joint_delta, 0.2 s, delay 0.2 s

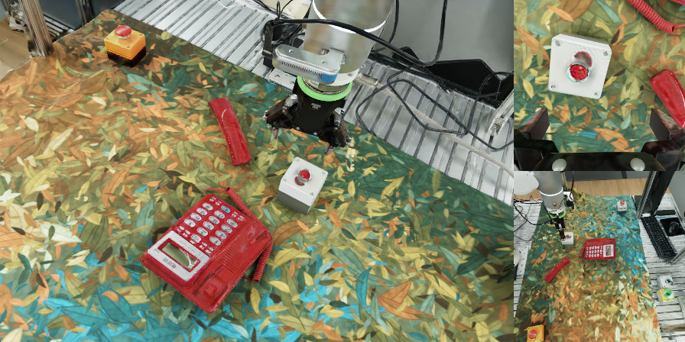R joints 31 0 -1 137 0 42 18, 380 91 140, -7 -4 -100, 21 -98 2, 97. Camera 923 211 777, -56 -20 -80, -48 87 11

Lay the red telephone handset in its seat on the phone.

R486527483468491437439500
